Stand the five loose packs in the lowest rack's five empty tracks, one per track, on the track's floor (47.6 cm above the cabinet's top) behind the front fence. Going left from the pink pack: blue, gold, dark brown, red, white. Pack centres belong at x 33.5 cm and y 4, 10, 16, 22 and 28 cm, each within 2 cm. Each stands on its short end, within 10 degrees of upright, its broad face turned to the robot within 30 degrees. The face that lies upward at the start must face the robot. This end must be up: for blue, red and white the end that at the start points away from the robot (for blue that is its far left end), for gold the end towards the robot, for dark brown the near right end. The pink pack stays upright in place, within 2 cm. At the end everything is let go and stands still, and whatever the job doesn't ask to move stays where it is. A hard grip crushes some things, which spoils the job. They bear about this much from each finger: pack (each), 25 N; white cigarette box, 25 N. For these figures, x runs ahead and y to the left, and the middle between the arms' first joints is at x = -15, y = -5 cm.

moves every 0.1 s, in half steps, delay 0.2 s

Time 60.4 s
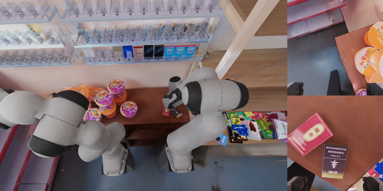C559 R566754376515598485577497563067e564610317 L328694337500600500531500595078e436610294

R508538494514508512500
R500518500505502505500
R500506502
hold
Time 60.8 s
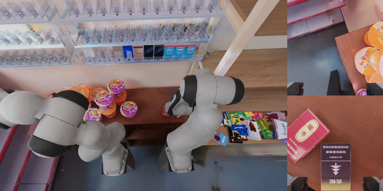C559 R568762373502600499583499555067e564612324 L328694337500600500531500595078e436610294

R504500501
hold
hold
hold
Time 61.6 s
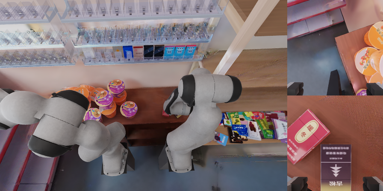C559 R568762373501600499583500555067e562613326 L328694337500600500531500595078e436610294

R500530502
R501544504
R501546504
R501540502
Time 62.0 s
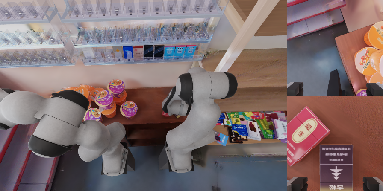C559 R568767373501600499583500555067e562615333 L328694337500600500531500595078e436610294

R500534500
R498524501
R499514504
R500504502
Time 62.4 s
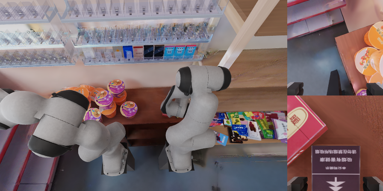C559 R568774373501600499583500555067e563620343 L328694337500600500531500595078e436610294

hold
hold
hold
R498502500500500500495
R498502500498500500495
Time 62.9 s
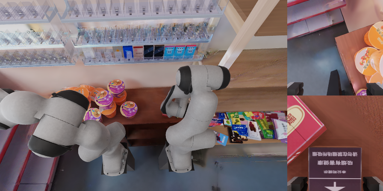C559 R568775374501600499583500555067e564622345 L328694337500600500531500595078e436610294

R500500500498500500495
R500500500500500500495
R500500500500502500495
R500500498500500500495
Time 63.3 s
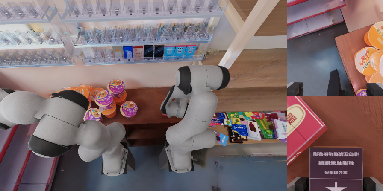C559 R568775374501600498583500555057e564622345 L328694337500600500531500595078e436610294

R500500500500500500495
R500500500500500500495
R500478500
R500454500
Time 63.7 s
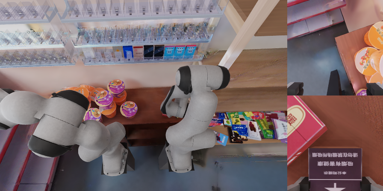C559 R568775374501600499583500555051e563621344 L328694337500600500531500595078e436610294

R478446522495484503500
R455456543490468506500
R436476571488456505500
R434482579490448508500
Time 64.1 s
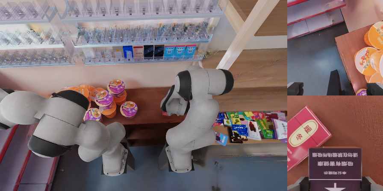C559 R565767376500600497578502562051e560616334 L328694337500600500531500595078e436610294

R426480577492444506500
R420478575495442505500
R419462565505442497500
R419450553510442492500
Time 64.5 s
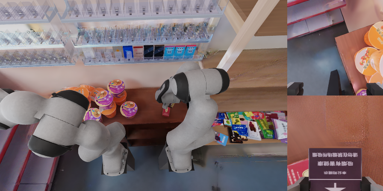C559 R550762392498600490547510588051e557616333 L328694337500600500531500595078e436610294

R430428524521450480500
R439412506529458474500
R452398484539464466500
R461396472539472464500
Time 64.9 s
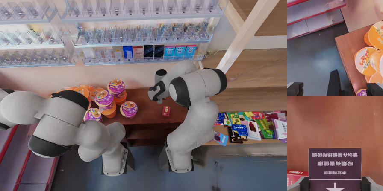C559 R533750402509600502509497600051e554614327 L328694337500600500531500595078e436610294

R464392469542476463500
R461390466544478463500
R459392465541478465500
R459394465539478464500
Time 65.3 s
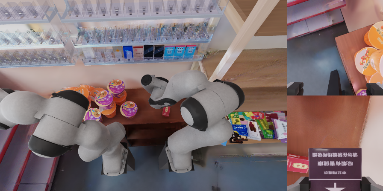C559 R524727397529589535482470594051e560609304 L328694337500600500531500595078e436610294

R451394474533476467500
R443394480528474468500
R432396494522472470500
R426396499520470470500
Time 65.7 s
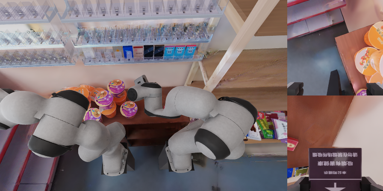C559 R514704390540567563456454577051e566610286 L328694337500600500531500595078e436610294

R420402506517468471500
R420404507515468473500
R415408510514470475500
R411410511514470475500
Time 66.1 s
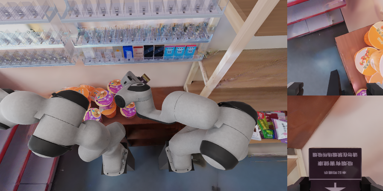C559 R498682390535548580430457557051e567611283 L328694337500600500531500595078e436610294

R406412512519470474500
R409410511521470474500
R408414513525472471500
R406416516526474469500
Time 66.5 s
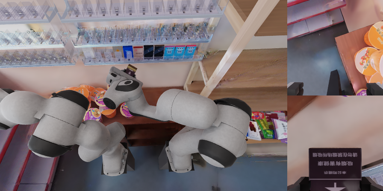C559 R479663392523532592412466533051e564610285 L328694337500600500531500595078e436610294

R411430526526478469500
R416440531524480471500
R434458534521484474500
R445470530516488477500
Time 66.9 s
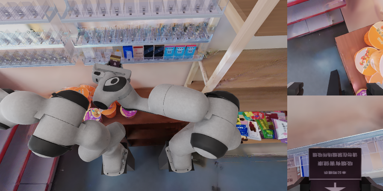C559 R460646396509510599402484511051e558610292 L328694337500600500531500595078e436610294

R464484522511494482500
R473490516507496487500
R488494505503498495500
R495498503
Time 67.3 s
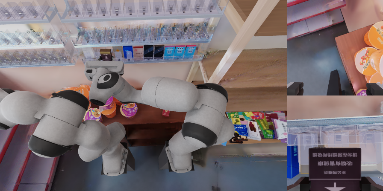C559 R450641401502499600400498502051e552609299 L328694337500600500531500595078e436610294

R500500500
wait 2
R500502518500500498500
R499504539
R495504554
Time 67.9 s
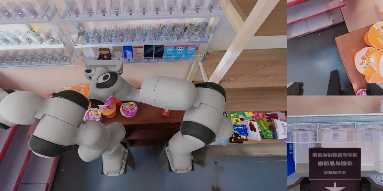C559 R449640403502498600400500502051e551610301 L328694337500600500531500595078e436610294

R493502554
R494498544500498498495
R496498540500498498508
R499500531501500494500
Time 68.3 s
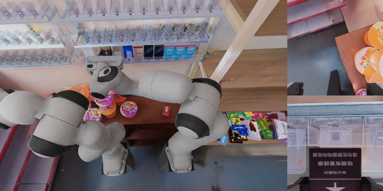C559 R449641413502498600400501502051e548610306 L328694337500600500531500595078e436610294

R497500520500500490500
R495502505499500494500
R496500501
R496504501
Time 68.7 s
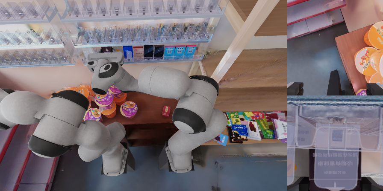C559 R449641417501498600400505502052e547611309 L328694337500600500531500595078e436610294

R494506501
R494506501
R494506501
R498508500501500502500
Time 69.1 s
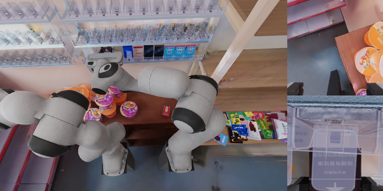C559 R448642418501498600400505501052e547611309 L328694337500600500531500595078e436610294

R500510500501500506500
R502518499500500508500
R502522499501500506500
R500518500
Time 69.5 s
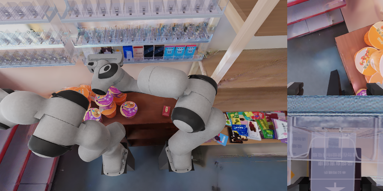C559 R449644418502498600400501502052e546611310 L328694337500600500531500595078e436610294

R500512500
R498506500
R498504500
hold
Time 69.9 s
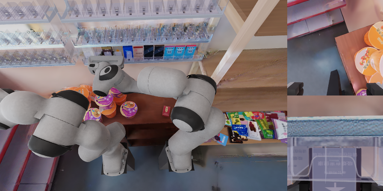C559 R449647418502498600400500502052e546611310 L328694337500600500531500595078e436610294

hold
hold
hold
R500502500500500500516
R500502500500500500516
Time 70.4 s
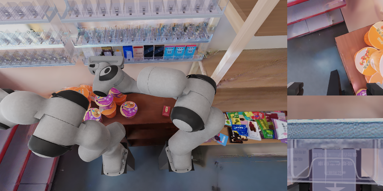C559 R449647418502498600400500502052e546611311 L328694337500600500531500595078e436610294

R500500500500500500509
hold
hold
hold
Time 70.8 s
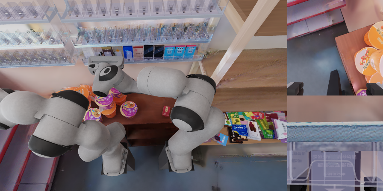C559 R449648418502498600400500502068e546611311 L328694337500600500531500595078e436610294

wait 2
R501500478
R502498457
R517504430495500503500
R531512421489500503500
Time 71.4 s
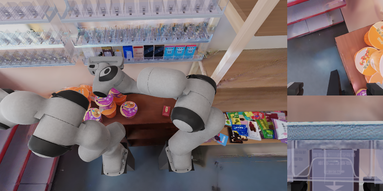C559 R449647415501498600400500501067e547611309 L328694337500600500531500595078e436610294

R567538434474500504500
R589556447464502506500
R604570470455508506500
R600574479453512505500
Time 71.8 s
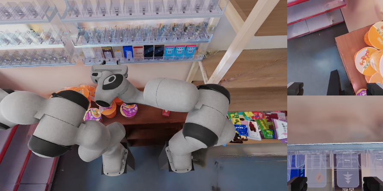C559 R458652401502510599400497502067e555609296 L328694337500600500531500595078e436610294

R595580490452516503500
R596578496454516501500
R595580498457518500500
R595580498459518500500
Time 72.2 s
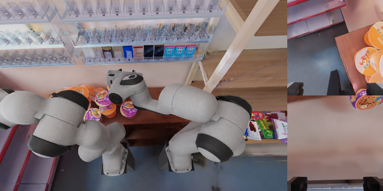C559 R479669398511542590401497513067e565610287 L328694337500600500531500595078e436610294

R597580499465516502500
R599578499468512503500
R601580498472508506500
R599582497472508506500
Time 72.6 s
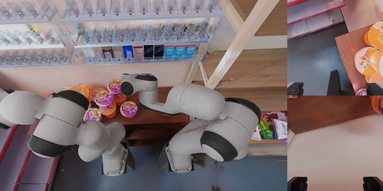C559 R500686398521565572404502527067e570611286 L328694337500600500531500595078e436610294

R594588496468506505500e505500505
R585592496464506504500e495496521
R572598499459506500500
R564604501453508497500
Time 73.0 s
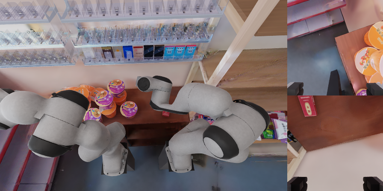C559 R521704397524580554405506532067e573611287 L328694337500600500531500595078e436610294

R548608499449508498500
R542608496447506498500
R541608485453504505500
R539608474458502511500
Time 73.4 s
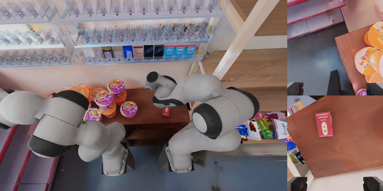C559 R535727395528594522408520533067e567609302 L328694337500600500531500595078e436610294

R539598458474496524500
R539590450488494532500
R533572450500494533500
R527560457504494528500
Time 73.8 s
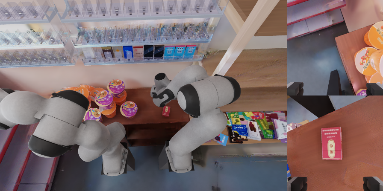C559 R543749388517598497405518527067e559611319 L328694337500600500531500595078e436610294

R509544481504496517500
R505538489504498509500
R500520500
R501506502
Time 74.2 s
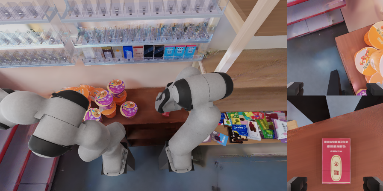C559 R548761380501600499403501524067e556613325 L328694337500600500531500595078e436610294

R499496504
hold
hold
hold
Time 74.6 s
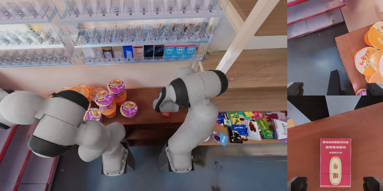C559 R548762380500600500403500523067e553614328 L328694337500600500531500595078e436610294

hold
R500516500
R499530498
R499544498
R498546500
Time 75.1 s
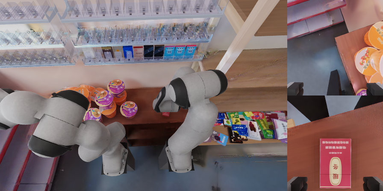C559 R548764380500600500403500524067e553615330 L328694337500600500531500595078e436610294

R500540502
R500536502
R498524501
R498514501
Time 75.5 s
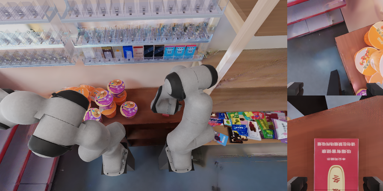C559 R548772380500600500403500523067e551620341 L328694337500600500531500595078e436610294

R500504502
hold
hold
hold
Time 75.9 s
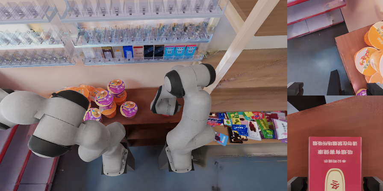C559 R548775380500600500403500523067e551622345 L328694337500600500531500595078e436610294

R500502500500502500495
R500500500500502500495
R500500500500500500495
R500500500500500500495
R500500500500500500495
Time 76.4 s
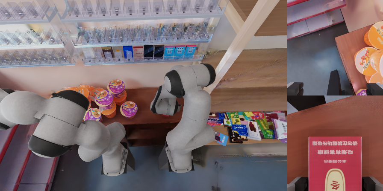C559 R548775380500600500403500524060e551623345 L328694337500600500531500595078e436610294

R500500500500500500495
R500500500500500500495
R500500500500500500495
R500478500500500500495
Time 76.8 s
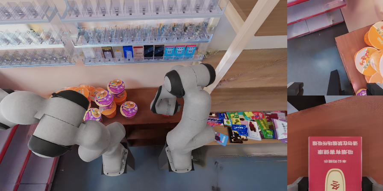C559 R548775380500600500403500524053e551622345 L328694337500600500531500595078e436610294

R500456500
R483438519495510503500
R466438537490520506508
R451438566491530504500
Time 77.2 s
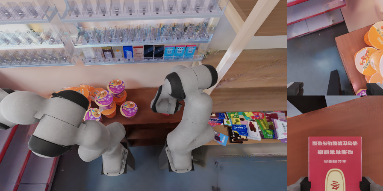C559 R548769381500600500403500525050e551619339 L328694337500600500531500595078e436610294

R448436578494536501500
R449414558508534492500
R455396534520532484500
R468376505534528477500e581468388
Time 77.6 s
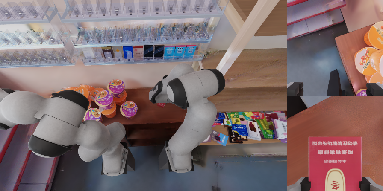C559 R538756394497600497411499546050e553614327 L328694337500600500531500595078e436610294

R472362497541524473500e584476372
R471350493549520469500e577486360
R467346484553516468500e564498355
R458352478550508471500e550508368
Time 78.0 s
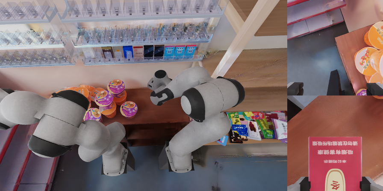C559 R531735397509598515419499559050e563610310 L328694337500600500531500595078e436610294

R452374476541502477500
R438402483529496482500
R427400488527492482500
R415402488522488485500
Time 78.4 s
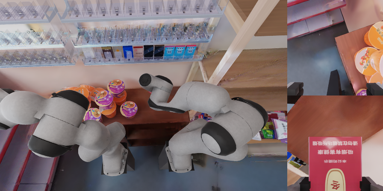C559 R521707393527585545421493561050e572611287 L328694337500600500531500595078e436610294

R410410489520486486500
R404418495517484488500
R400420496517482488500
R397422500519482490500
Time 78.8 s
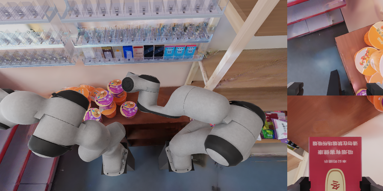C559 R502686391530573561414492551050e572611284 L328694337500600500531500595078e436610294

R399422500521482491500
R399422502523482491500
R398422504527480490500
R399422509533480491500
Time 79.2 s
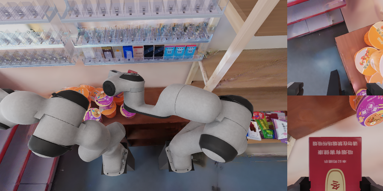C559 R480670390524561575407493536050e565610288 L328694337500600500531500595078e436610294

R401424511535482492500
R403424520539482491500
R401426527542482489500
R412440532542484489500
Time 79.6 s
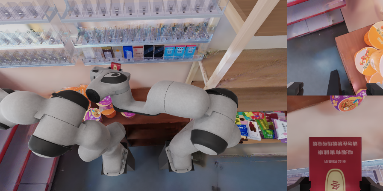C559 R459653391515540591402492519050e557609294 L328694337500600500531500595078e436610294

R420448534539486491500
R437460530533490491500
R448470527527492492500
R466480521517496496500
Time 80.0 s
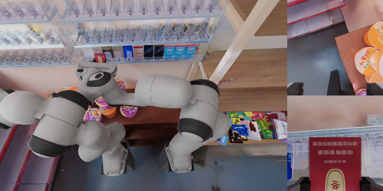C559 R441641398505512599400497505050e548610304 L328694337500600500531500595078e436610294

R478486515513496497500
R490490506507498498500
R498496500
hold
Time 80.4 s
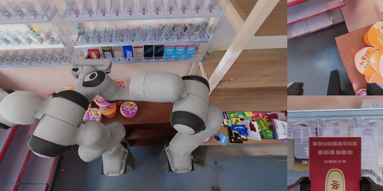C559 R434638402501500600400500501050e543612309 L328694337500600500531500595078e436610294

hold
hold
hold
hold
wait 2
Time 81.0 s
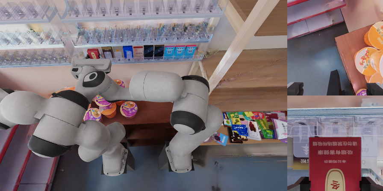C559 R434638402501499600400500501050e543612310 L328694337500600500531500595078e436610294

R498502524
R497506549499500498500
R495504565
R494500560501500496500
R494496534501500494500
R495500519500498492500
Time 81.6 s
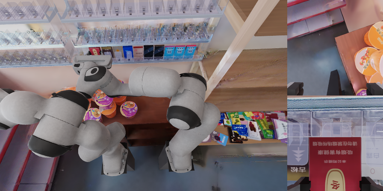C559 R434639411502500600400501502050e541613314 L328694337500600500531500595078e436610294

R496502509499498494500
R497502505
R493504502
R491504502
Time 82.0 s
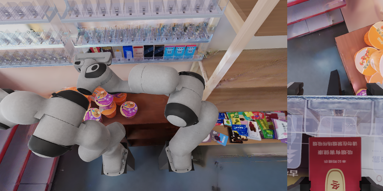C559 R434639414502500600400505502050e540613316 L328694337500600500531500595078e436610294

R493504502
R493504502
R498508501501500502500
R501512502502500507500
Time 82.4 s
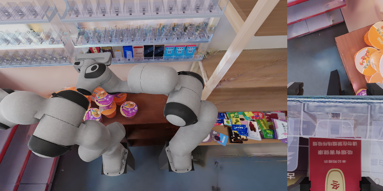C559 R433640414502500600400506502050e539614317 L328694337500600500531500595078e436610294

R504518501502500507500
R504522501501500506500
R501518502
R500512502
